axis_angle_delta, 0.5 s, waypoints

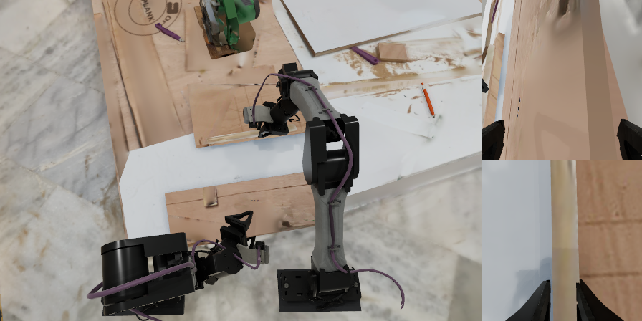R 445 -97 37, -8 49 -87, 99 15 0, 18. L 155 -55 19, 67 -58 -46, -61 -8 -79, 81. Camera 7 -34 829, 40 0 -92, -2 -100 -1

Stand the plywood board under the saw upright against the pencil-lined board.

right position: -0.1 0.0 -0.5; rotation: -0.14 0.99 -0.03 0.9; gripper: 0.0
left position: 0.0 0.2 -0.3; rotation: 0.95 0.24 0.18 0.7; gripper: 8.1
